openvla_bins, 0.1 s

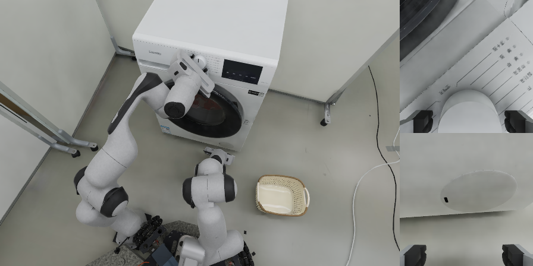R 140 133 1423, 19 -9 98, 94 31 -16, 72. L -5 -282 854, 28 -74 61, -68 -60 -41, 69. Camera 1444, 0 -45 -89

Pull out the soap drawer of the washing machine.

128 128 128 128 128 128 243 128 128 128 128 128 128 236
